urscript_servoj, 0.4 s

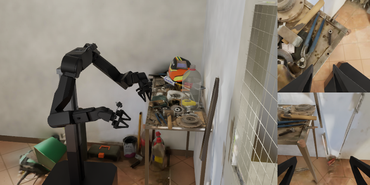R joints 11 21 -18 -112 -26 9 36, 395 -367 54, 94 0 -35, 0 -100 2, 100. L joints 52 1 -53 82 40 6 -79, 497 -130 115, 33 -45 -83, -79 -61 1, 37. Camera 607 -1766 766, -10 93 -34, 99 10 0
servoj([0.1998, 0.3696, -0.3183, -1.9474, -0.4464, 0.1511, 0.6230]) # right
rq_move(1) # right
servoj([0.9011, 0.0132, -0.9270, 1.4260, 0.7057, 0.1120, -1.3702]) # left
rq_move(161) # left

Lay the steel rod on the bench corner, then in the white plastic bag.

servoj([0.2034, 0.3755, -0.3226, -1.9452, -0.4495, 0.1518, 0.6288]) # right
rq_move(2) # right
servoj([0.9215, 0.1288, -1.0210, 1.1547, 0.6968, 0.0505, -1.0767]) # left
